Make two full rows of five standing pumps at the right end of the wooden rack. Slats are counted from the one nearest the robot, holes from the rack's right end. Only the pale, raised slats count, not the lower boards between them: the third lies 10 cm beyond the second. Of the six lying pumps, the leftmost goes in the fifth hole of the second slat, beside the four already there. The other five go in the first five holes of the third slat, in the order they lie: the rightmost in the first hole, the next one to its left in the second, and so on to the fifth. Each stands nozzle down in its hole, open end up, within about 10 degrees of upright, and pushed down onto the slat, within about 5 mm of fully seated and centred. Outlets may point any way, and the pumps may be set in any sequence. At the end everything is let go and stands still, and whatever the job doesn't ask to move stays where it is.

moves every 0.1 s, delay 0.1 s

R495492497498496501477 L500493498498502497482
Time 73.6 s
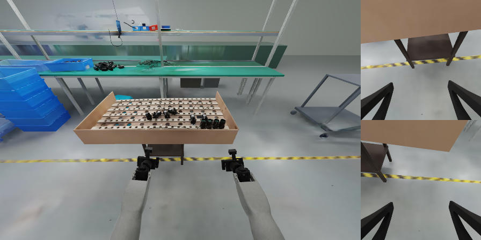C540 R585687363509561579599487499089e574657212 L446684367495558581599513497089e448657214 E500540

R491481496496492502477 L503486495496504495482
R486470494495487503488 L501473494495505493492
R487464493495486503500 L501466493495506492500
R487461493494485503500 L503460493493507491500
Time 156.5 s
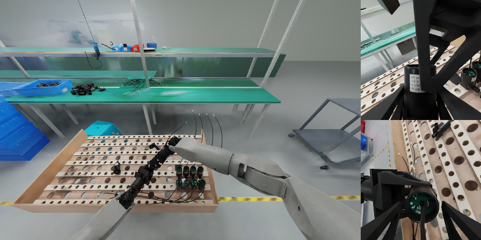C539 R452673348432569476522551583065e574611297 L452677349538514592587529460046e388629207 E500540

R497499501500500500469
R500499501500500500482
R499498500500500500492
R499498500500500500491
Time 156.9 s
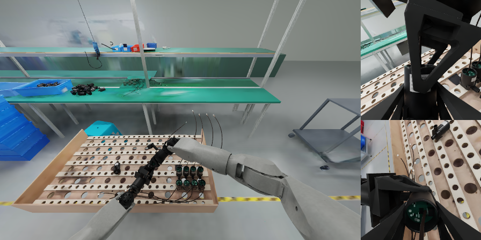C539 R450674348431569477522550584043e572611297 L452677349538513592587529460046e388629207 E500540

R499498500500500500491
L500499499499500500527
L499500499499500500527
L496498491500500500520
R500498500e502490506 L491498483
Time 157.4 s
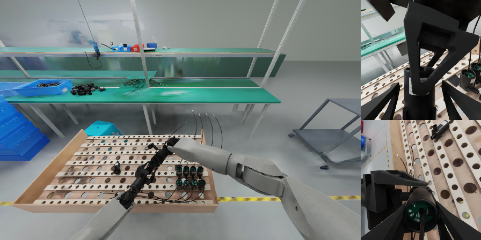C539 R451674348432569477523550584043e572611298 L452675349538512592587529460071e387628206 E500540

R502499506e501487509 L485499473498499501500
R505498514 L483502468496499501500
R508498523 L475506479492495499500
R511501523502499499490 L469511492488491498500
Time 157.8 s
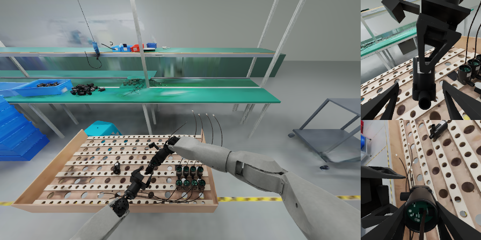C539 R453674353431569477523550583043e572607300 L445675339535516592588527462071e383624201 E500540

R514504516506496496490 L467513503485488498500
R517504509509494493490 L468510508485488498500
R519502504510492492490 L470509509486489498500
R520501503510492492490 L469511508486488498500e503503501
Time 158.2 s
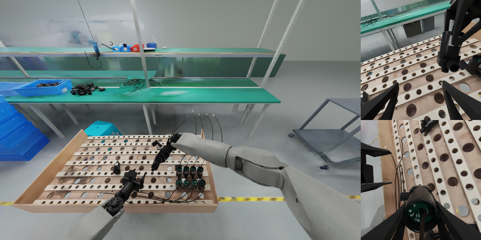C539 R459677357439576480521541589043e572604302 L434680342521533592594518472071e381621199 E500540

R521501505511493492490 L468511509486488498500e505505502
R522502505511493492490 L469511509486488497500
R521502503511492492490 L470513508485488497500
R521503503511492491490e512495501 L469512509485488498500
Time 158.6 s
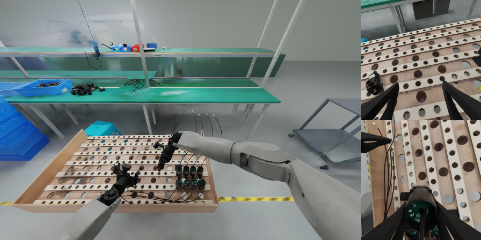C539 R467679358450586485515525596043e576599305 L421684345507550586598510486071e382623201 E500540

R521502503511492491490e512498499 L469509511486488498500
R521504502510493492490 L469508512487488497500
R521513497508493492490 L469509512486488497500
R520517501509494493490 L470511510486488497500
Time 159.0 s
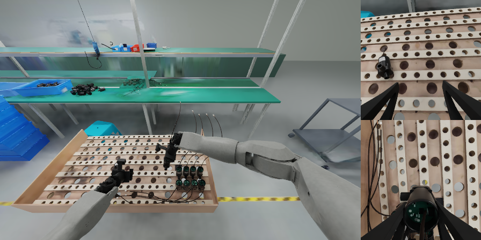C539 R475681360463593494506508599043e580597305 L408689349495567574600506501071e384626206 E500540

R513521502506496495490e501514492 L470509512486488497500e514513523
R507525501503498498490e496522488 L470508512486488497500e514511526
R502532495 L471509512486487497500
R502538490 L471508512487488497500
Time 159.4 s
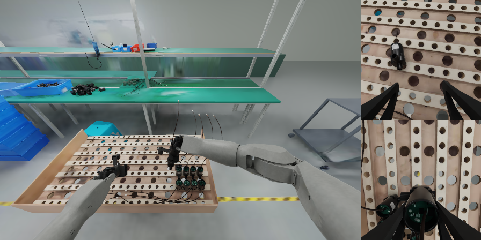C539 R481689362469595501502500600043e580602303 L393694353484582554598505520071e389630217 E500540

R499530493 L472508512487488496500e504499536
R497522496e489519489 L471509512486488496500e501495539
R497512500e492517489 L470510514488490498500
R498511498 L472509515492491499500
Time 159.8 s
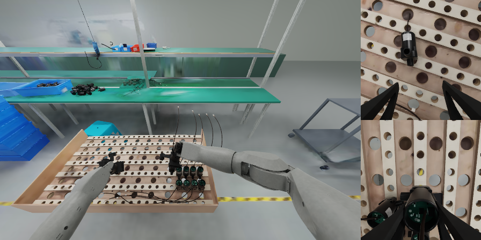C539 R481698361469595501502499600043e578607300 L384699356481591537594506533071e392631228 E500540

R499510493 L487509510495495498500e496490525
R499506497 L496512506496498498500e490486518
R498504498 L491511504
R498502499e497506495 L483506505499497501500
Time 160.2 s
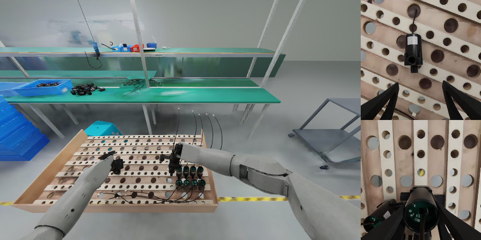C539 R481701360469595500502501600043e576610298 L380705360482594529592506538071e392629238 E500540

R499503499e498507495 L490505505
R498504496 L497505505e489486511
R500506494 L500506504e487484510
R499504496 L494502502
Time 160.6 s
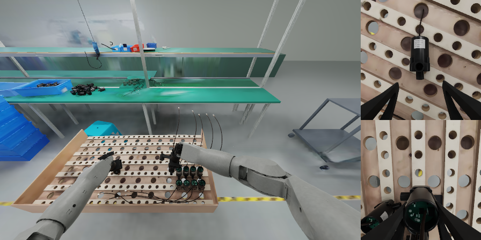C539 R481702361469595501502500600043e576612297 L378709361481594527591507540071e391627241 E500540

R499504497 L485498505
R499503498 L492501504
R498502498 L498502502e493490507
R498501498 L501502500e493490505
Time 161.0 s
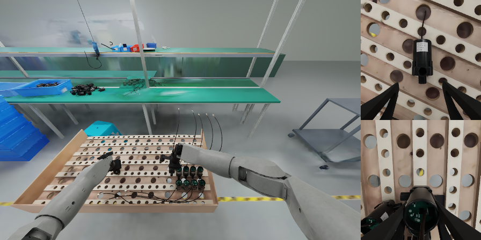C539 R481703361469595500502500600043e575612296 L375710362480594528591508541071e389624243 E500540

R498501497 L497498501
R499501498 L493493503
R499501498 L495495502
L498499500
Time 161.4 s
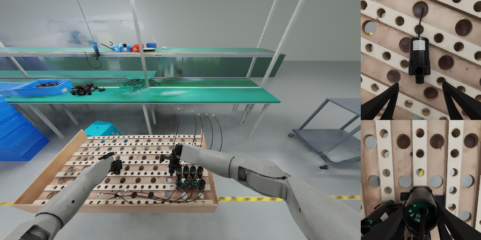C539 R481703361469595500502500600043e575612296 L375711362480594528591507540071e387623244 E500540

hold
hold
hold
hold
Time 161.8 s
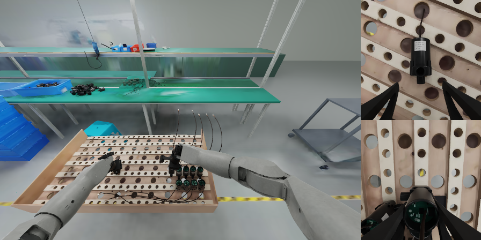C539 R481704360469595500501501600043e575613296 L375711362480594528591507541071e387623244 E500540

hold
R500500500 L500502500
R500502500 L499505501
R500503500 L498504502
R501504499 L500505502500499499500e498494507
R501505498 L501506502e497492508
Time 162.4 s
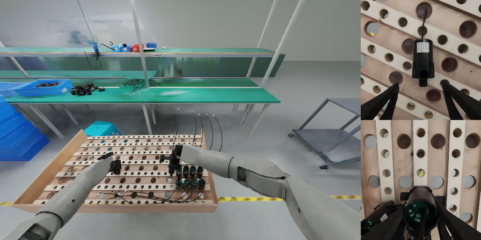C539 R481704360469595500501501600043e575613296 L374712362480594527591507541071e388622245 E500540

R501504499 L499503503
R501505499 L493500504
R501505499 L495502504
R501504498e498506495 L498504502
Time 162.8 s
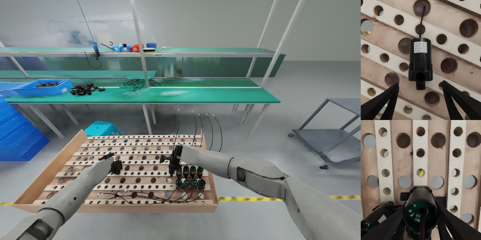C539 R481705361469595500502501600043e574613296 L374714363481594527591506542071e387621247 E500540

R501504498e498506494 L500506502500500499500e499495507
R500505498 L502508502e499494508
R501506497 L499503503
R500505498 L495500505
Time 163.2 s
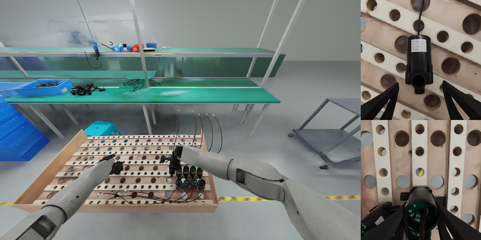C539 R481707361469595500502500600043e573615295 L374718363482595527591506541071e388620249 E500540

R500505499 L497502504500499499500
R500505499 L498504502
R500506498 L502506502
R500507498 L502507502
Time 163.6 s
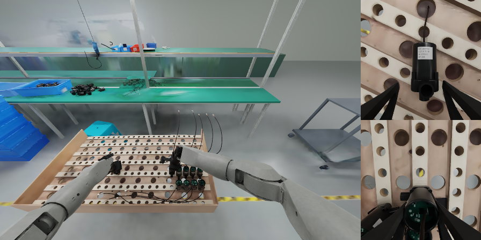C539 R481709361469595500502501600043e572615294 L372719364482595527590505543071e388620251 E500540

R500506499 L502506502e500496506
R500506499 L501505502e500495507
R500506499 L499503504
R501506499 L496501505
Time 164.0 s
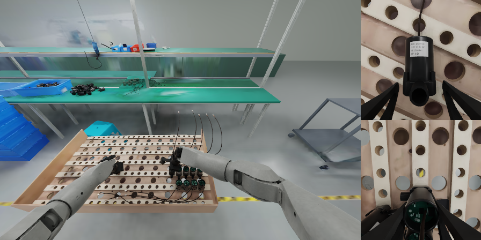C539 R481711361469595500502501600043e571616294 L373723364483595526591505542071e390620254 E500540

R501506499 L497504503
R501507499 L501506502
R500506499 L503506502
R500504498 L503503502
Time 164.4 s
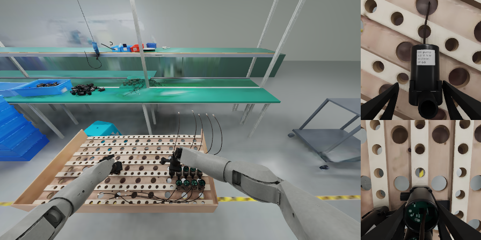C539 R481713361468595500502501600043e570617293 L371724365482595527590505542071e391620255 E500540

R500502498
hold
hold
hold
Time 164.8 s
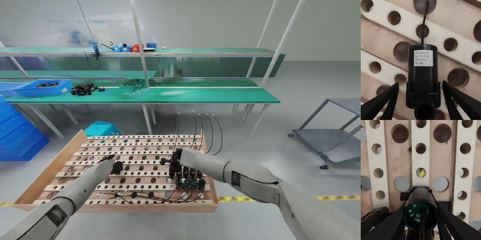C539 R481714360469595499502501600043e569617293 L371724366482595527590505542071e391620256 E500540

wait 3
R500499500500500499523 L501499499500500500462
R500499500500500499523 L500499500500500500462
R500499501500500500517 L500499499500500500476
L500499499500500500489
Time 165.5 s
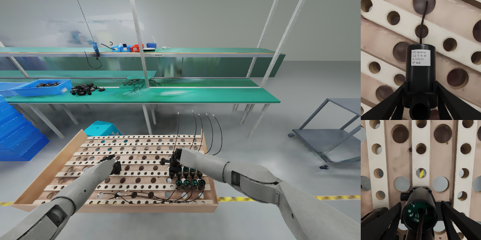C539 R480714360469595499501501600064e569617293 L372724366483595527591505542045e392620256 E500540

L500499499500500500489
L500499500500500500489
L500499501
R500494500 L502484500
R500490500 L503469499501501500490
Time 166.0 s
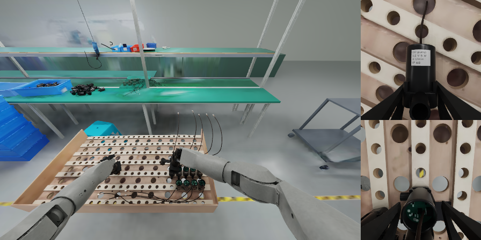C539 R481714361469595500501501600065e569617293 L372724366482595527590505542045e391620255 E500540

R499490500 L502470501
R501488501 L503474496504503502490
R502485501 L514475494506504503490
R502486501 L521479495506505501490
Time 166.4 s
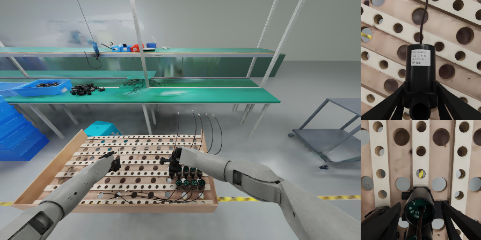C539 R480710360469595500501500600065e571616294 L376710367482592534592504539045e384617249 E500540

R501480501 L524490491507506502490
R501475500 L529493493509507502490
R500470500 L533493491510509502490
R501468501499501502500 L533494491510509502490
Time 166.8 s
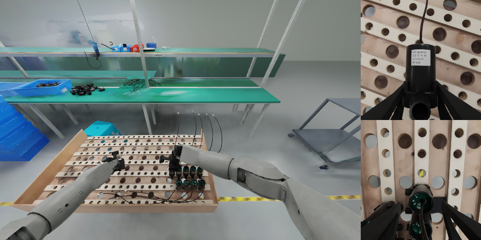C539 R480703360469595500501500600065e575614295 L387707365483588544595502532045e380616242 E500540

R502468499497503503500 L533493491510508503490
R504470497495504504500 L533492492510508502490
R505477496494504504500 L533492493510508502490
R505483495494504505500 L533493493510508502490
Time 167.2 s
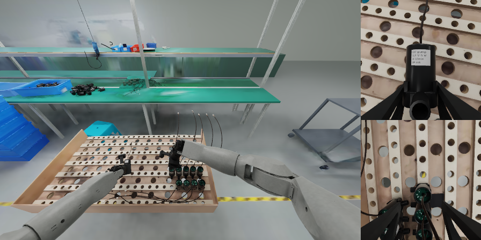C539 R480691359465593497504505600065e581611296 L401706360486581558598502521045e377616235 E500540

R505488494494505505500 L533491494510508502490
R505491492493505505500 L535491494510509502490
R505495490492504505500 L534492494511509502490
R505494490493504505500 L534492494511508502490e505507489
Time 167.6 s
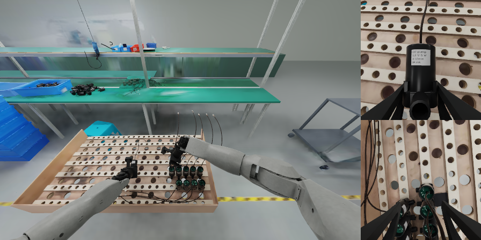C539 R482686357457590490510516598065e586611295 L416703358492569572600503508045e377617231 E500540

R504492492493505505500 L534492494510508502490e506509489
R504492493493505505500 L537493494510508502490
R504493493493505505500 L539495492510508501490
R504493491493505506500 L539493493510508501490
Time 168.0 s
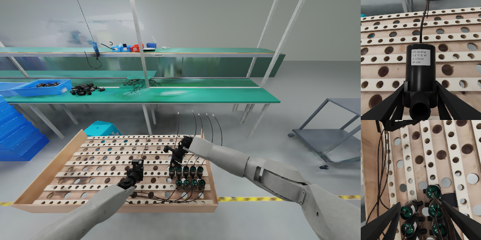C539 R483683356450586487515524596065e589613293 L427700356497559581600506499045e379619228 E500540

R504492491493505506500 L537491494511508502490
R505492492493505505500 L536491495511508502490
R504490493493504505500e511497497 L536490495511508501490
R503487494493504505500e511495499 L536490496511508501490
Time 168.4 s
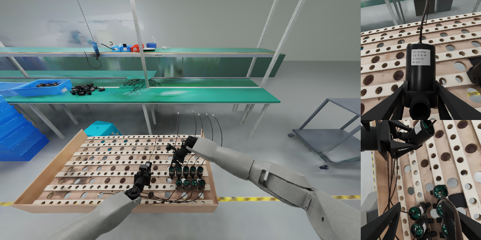C539 R484679352441578481520537591065e593615290 L443698352507546589598511487045e382622226 E500540

R503482497494504505500 L536490495511508502490
R503480500494505505500 L537491495510508502490e513512495
R502481499495504504500 L537491495510508501490e514513495
R501484497495503503500 L537490495511508501490
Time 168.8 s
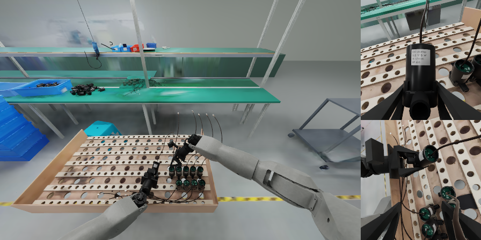C539 R484672352435573479521544587065e596614289 L455695350515534593596517479045e385626225 E500540

R500486496496503503500e509492502 L536492493510509501490
R500489497497502503500e509490504 L532492494510508501490
R503491501 L521492499508505501490
R502493503 L514486503509505500490
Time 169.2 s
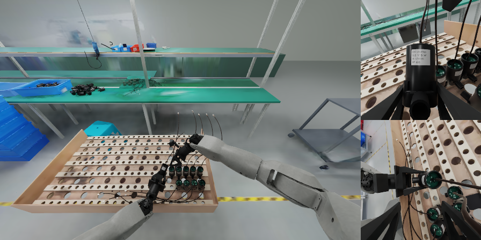C539 R484669350432570477523550583065e598613289 L469694346526523594593522470045e389629225 E500540

R500495501 L511483503509506500490
R500497499e504489506 L510484501509507501490
R500498499e505487508 L507488501507505501490
R502497502 L503489502506504500490
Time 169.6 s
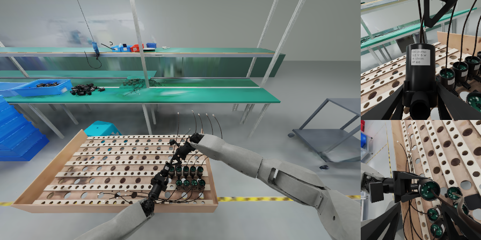C539 R484668350432569476523551583065e599611290 L474689345533512594590526465045e389630225 E500540

R500495504 L501489502505504500490
L500489502505504500490
R499501498e504487508 L499489503505504500490
R500501498e504485509 L499489502505504500490
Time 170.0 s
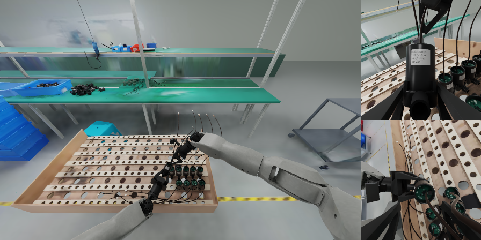C539 R484667351432569477523550584065e600609292 L475686345538506592588528462045e389629226 E500540

R502497502 L499490502504503500490
R501494505 L499493502
L500496502
R499502497 L501496502
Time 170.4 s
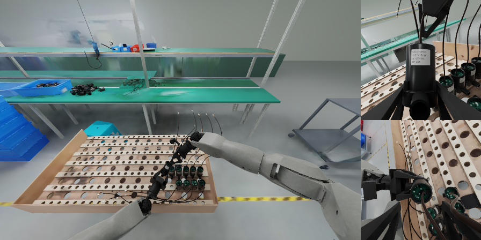C539 R485666352432570478523549584065e601607293 L474684345541503591587529460045e388628226 E500540

R500503496 L501496502
L500497502
L500496502
L500497501
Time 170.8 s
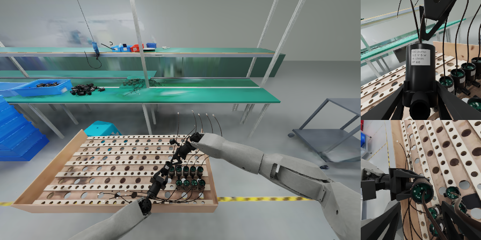C539 R485667351432570477523550584065e601606293 L474684346541503591587529460045e388628226 E500540

L500498501
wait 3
R495504499499501501500
R490509498498502501500
R485515496498502502500
